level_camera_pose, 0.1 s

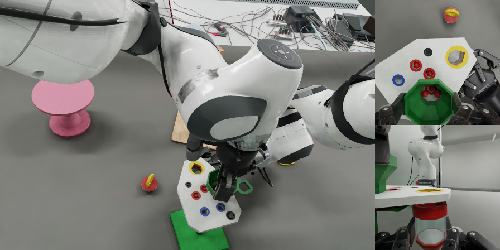R 107 674 397, -88 -3 -48, -48 0 88, 40. L 159 582 341, -1 100 0, 21 1 98, 68. Camera 787, 11 75 65, 99 -14 0
R527668349412497452452500588040 L540646335499600500521501598068

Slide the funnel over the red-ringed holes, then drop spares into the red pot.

R527668349412497452452500588001 L540646335499600500521500598028
